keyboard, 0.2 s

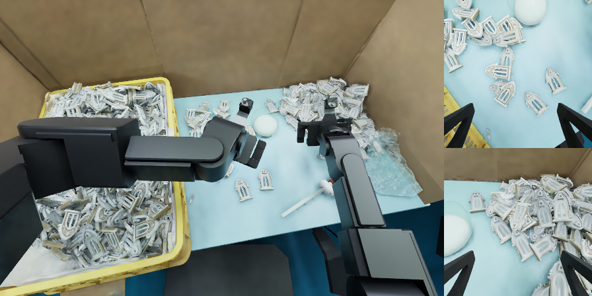R 303 513 387, 10 54 83, 99 -15 -2, 100. L 34 458 268, 18 91 38, 91 0 -42, 99. Base. Camera 635, 0 86 50, 100 1 0

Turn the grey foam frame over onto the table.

L> x1 B 8 1 -0.1
